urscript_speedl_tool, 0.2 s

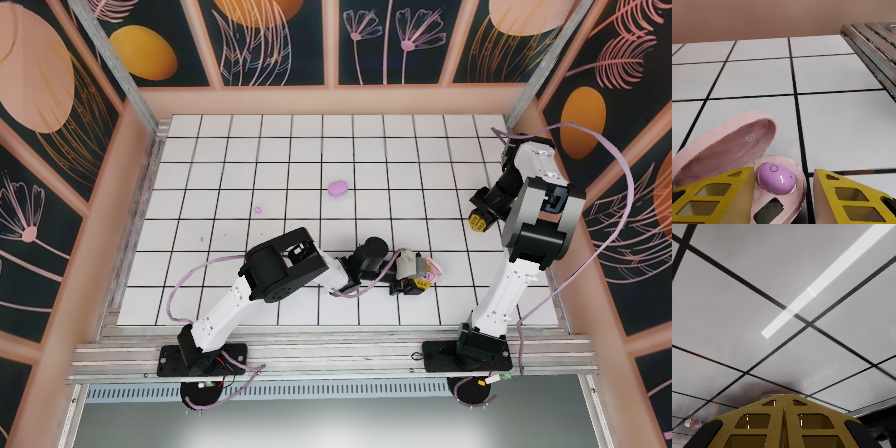R 358 870 472, -29 92 -26, 65 -1 -76, 0. L 228 923 357, 97 25 -4, -5 5 -100, 27. Camera 953, 0 88 48, 100 0 0

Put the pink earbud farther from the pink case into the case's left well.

speedl(in_tool([0.000, 0.000, 0.000, 0.00, 0.00, 0.00]), a=5) # right
rq_move(255) # right
speedl(in_tool([0.044, 0.013, -0.071, -0.01, -0.01, -0.01]), a=5) # left
rq_move(183) # left
